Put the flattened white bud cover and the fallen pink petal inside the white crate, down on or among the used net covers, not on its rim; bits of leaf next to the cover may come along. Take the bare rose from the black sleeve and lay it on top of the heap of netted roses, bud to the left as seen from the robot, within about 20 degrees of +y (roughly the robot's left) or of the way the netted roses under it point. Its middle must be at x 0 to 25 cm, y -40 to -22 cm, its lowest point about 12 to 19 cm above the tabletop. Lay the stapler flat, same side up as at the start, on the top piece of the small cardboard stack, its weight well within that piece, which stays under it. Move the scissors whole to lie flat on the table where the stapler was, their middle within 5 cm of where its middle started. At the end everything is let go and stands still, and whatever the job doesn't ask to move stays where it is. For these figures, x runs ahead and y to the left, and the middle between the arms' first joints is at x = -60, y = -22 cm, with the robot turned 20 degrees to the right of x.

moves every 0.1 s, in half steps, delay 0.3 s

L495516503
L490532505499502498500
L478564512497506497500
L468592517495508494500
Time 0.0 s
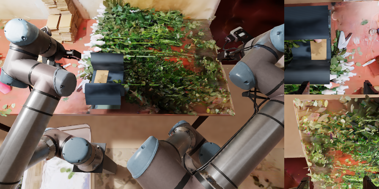C561 R597646378503587550400501504087 L415653383501589545400500503088

L455630524495510494500
L443660529494512492500
L436684531492514491487
L431698533492516491487
L427706534492516491487
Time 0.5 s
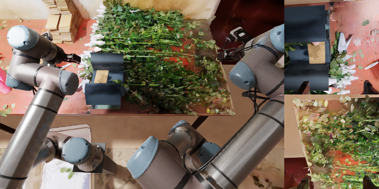C561 R597646378503587550400501504087 L412663385504590544400502506088

L425710534493516489490
L431714535491516489492
L436716537491518489500
L456712541492514491500
L474710544494512492500
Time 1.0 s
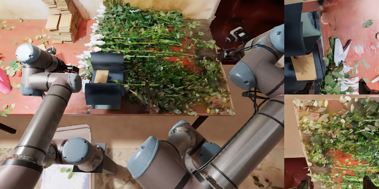C561 R597646378503587550400501504087 L402693391512591539401507514074

L495688543495508494500
L511666541497504497500
L517628532
L519596527
L516562517
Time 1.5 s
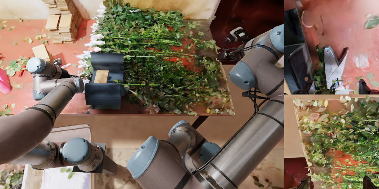C561 R597646378503587550400501504087 L396724398519592535403512521074

L509538511
L506520506
L503510503
L502506501
hold
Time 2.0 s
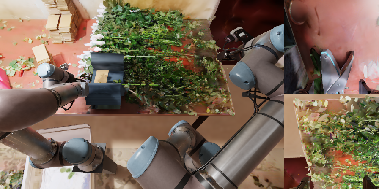C561 R597646378503587550400501504087 L398737401519592534403512521074

hold
hold
hold
hold
hold
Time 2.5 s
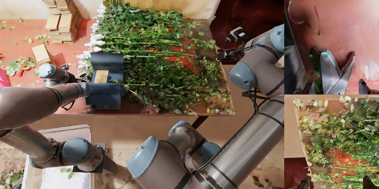C561 R597646378503587550400501504087 L398738402519592534403512521074

L501512509
L504526516
L507546525
L509560532
L510558530
L509552526
L507536519
L504522514
L503512509
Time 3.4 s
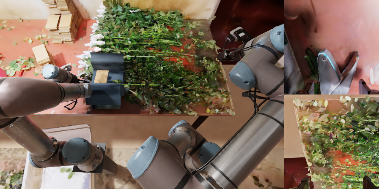C561 R597646378503587550400501504087 L399745405519592534403512521074

L500506506
L501502504502500501460
L499500502502500501460
L499498502502500501460
hold
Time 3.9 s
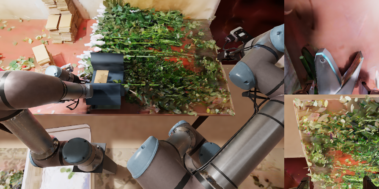C561 R597646378503587550400501504087 L400749406519592534403512521074

L501500498500500500460
L501500498500500500460
L501500498500500500460
L501500498500500500460
L495494484
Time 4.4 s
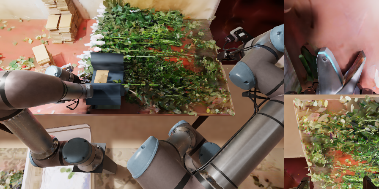C561 R597646378503587550400501504087 L400749407519592535403512521057

L488490469
L463482443
L439474425
L418452419500496500490
L405432421500492500490
L401390449500480500490
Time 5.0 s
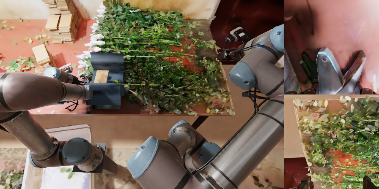C561 R597646378503587550400501504087 L398748403519592535403512521057

L401354476499470502490
L398324511501460502490
L395306537501454504490
L387308564501448504490
L378314584501446504490
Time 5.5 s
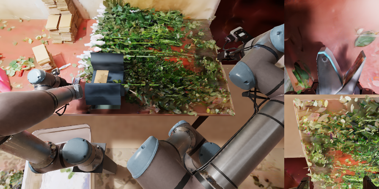C561 R597646378503587550400501504087 L385736394516592535402512514057

L367336608501442504490
L357356626501442504490
L349390644499442504490
L343416657499444504490
L341444667499446504490
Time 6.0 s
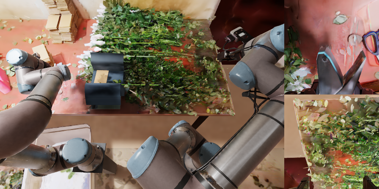C561 R597646378503587550400501504087 L368709404504592538401510488057

L338464674499448504490
L349500667499450502490
L358528657499452502490
L392562620499464502490
L422584583499476502490
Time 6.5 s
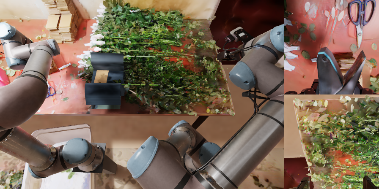C561 R597646378503587550400501504087 L345697428492593537409507460057

L453582551499486502490
L473574527502494501490
L485550514
L491530508
L495518503
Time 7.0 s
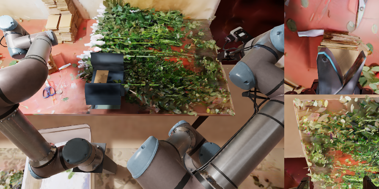C561 R597646378503587550400501504087 L330706444485593534417506445057

L498508501
L498504501
hold
hold
hold
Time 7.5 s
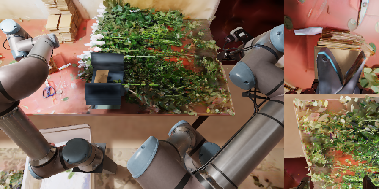C561 R597646378503587550400501504087 L329711446484593535417507445057

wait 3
L500498500500500500517
L500498500500500500517
L500498500500500500517
L500498500500500500517
L501484498500500500517
L501470498500500500505
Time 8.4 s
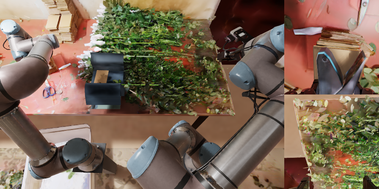C561 R597646378503587550400501504087 L329711446484592535417507445057

L502440486
L504414474
L513414429501500504500
L522422387502500507500
L531454349503498509478
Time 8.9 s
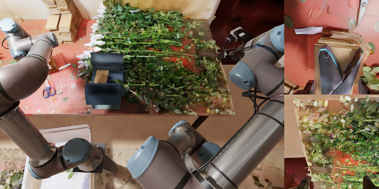C561 R597646378503587550400501504087 L329709446485593535417507445074

L536484321505498512478
L538528315507498512478
L537566317509500513490
L532612340509500513485
L527646364509500513500
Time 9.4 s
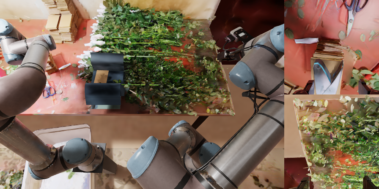C561 R597646378503587550400501504087 L332698429481591536417505444071

L518668399507500512500
L511678424507500511500
L500668452504500507500
L493654475503500505500
L490620491
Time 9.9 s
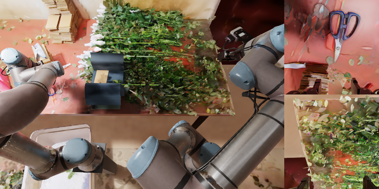C561 R597646378503587550400501504087 L336715407475588540417502445052

L489592501
L491560501
L493538502
L496522499
L498512499
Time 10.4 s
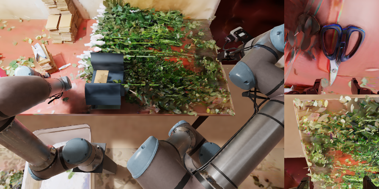C561 R597646378503587550400501504087 L335735403473587542417500445052

L501508498
L501504498
hold
hold
hold
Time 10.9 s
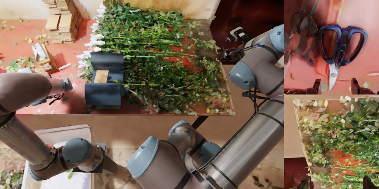C561 R597646378503587550400501504087 L335739404473587541417500445052

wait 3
L501514502
L501528504
L499548510
L497562516500498500500
L494560519
L492554520
L493536517
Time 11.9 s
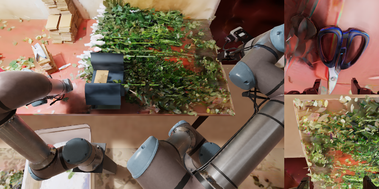C561 R597646378503587550400501504087 L335742404473587541417500444052

L496522513
L498512508
L498504506
L499502504502500501460
L501500504502500501460
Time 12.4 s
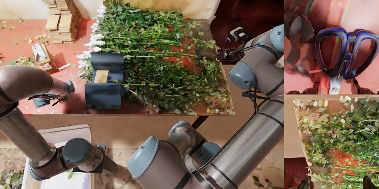C561 R597646378503587550400501504087 L334749406472587541417500444052

L501500504502500501460
hold
L502500501500500500460
L500500500500500500470
L501500498500500500476
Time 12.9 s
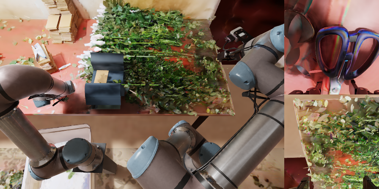C561 R597646378503587550400501504087 L334750406472587541417500444038

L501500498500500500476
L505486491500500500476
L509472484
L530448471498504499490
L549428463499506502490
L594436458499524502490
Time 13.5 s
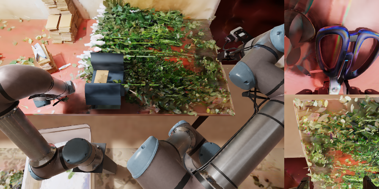C561 R597646378503587550400501504087 L334750406472586542417500444025

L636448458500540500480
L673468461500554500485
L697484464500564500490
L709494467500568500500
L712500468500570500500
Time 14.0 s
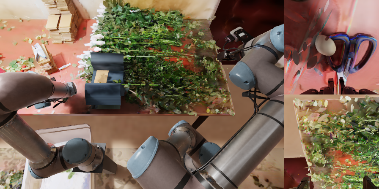C561 R597646378503587550400501504087 L344741401475587543413500451006

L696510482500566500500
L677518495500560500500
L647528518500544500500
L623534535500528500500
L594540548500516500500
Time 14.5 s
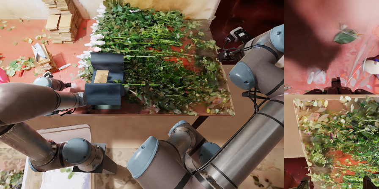C561 R597646378503587550400501504087 L372740397490587549402500480001

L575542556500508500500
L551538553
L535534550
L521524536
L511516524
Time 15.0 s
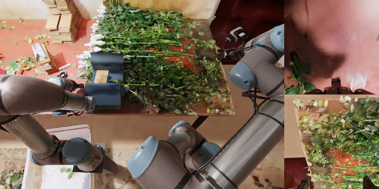C561 R597646378503587550400501504087 L391745401499587550400500498001

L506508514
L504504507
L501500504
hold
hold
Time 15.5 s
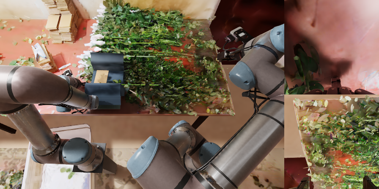C561 R597646378503587550400501504087 L396749407499587550400500499001

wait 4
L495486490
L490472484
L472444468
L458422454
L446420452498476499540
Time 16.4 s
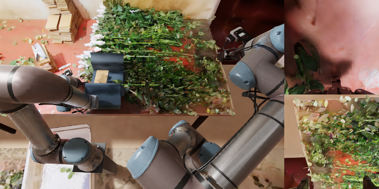C561 R597646378503587550400501504087 L396749407499587550400500499001

L441426455496452499540
L439440460494426498540
L439452467494408498540
L437462473494396498540
L436466478494392498540
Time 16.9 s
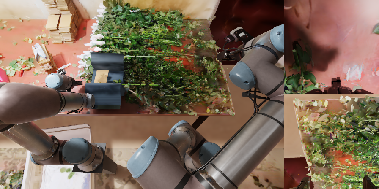C561 R597646378503587550400501504087 L389739402495587549400500490004

L434470482495388496525
L432472482495388496522
L432474482495386496519
L432474482497386495509
L432474482497386495500
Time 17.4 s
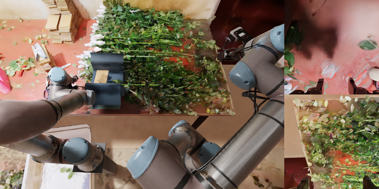C561 R597646378503587550400501504087 L380733397473589536419500441048

L431474481497386495500
L432480482498386493500
L434484482498386493500
L441490482500388494500
L446498484500390494500
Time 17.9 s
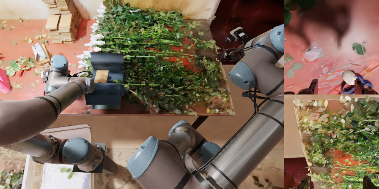C561 R597646378503587550400501504087 L369730395461591514466500406062

L445518483502412494500
L443538483501434496500
L450548485501458498500
L460554486501476498500
L475542492500488500500
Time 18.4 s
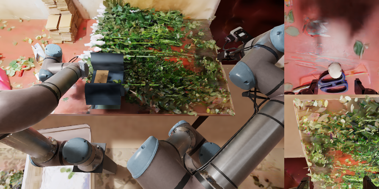C561 R597646378503587550400501504087 L361728392462592493517500402062

L485528495
L493518496
L497510497
L499506498
L499504498
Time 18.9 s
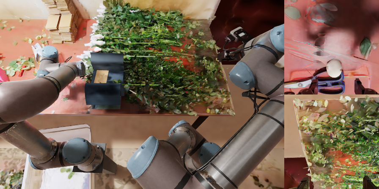C561 R597646378503587550400501504087 L355735391465593487534500406062

hold
hold
hold
hold
hold
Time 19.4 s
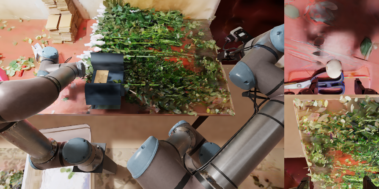C561 R597646378503587550400501504087 L355736390465593487535500406062

L501506502502502492500
L501512502506502487500
L503524505510504474500
L503534505514506462500
L505544506516508453500
L505552506519510445500
L503556505515508457500
L500560506512506468500
L498554506508504481500
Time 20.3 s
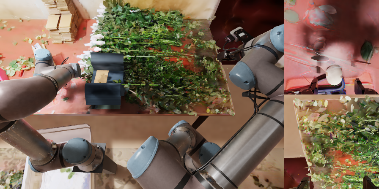C561 R597646378503587550400501504087 L355740390478597492533499406062

L499548504505502489500
L499534502502502494500
L500522500
L500512500
L502506501
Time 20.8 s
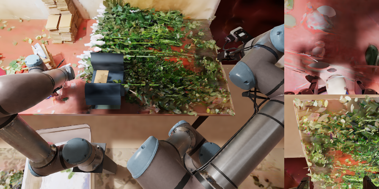C561 R597646378503587550400501504087 L355748391494600498530500405062

L502502501500500500460
L502502501500500500460
L502500501500500500460
hold
L502500501500500500460
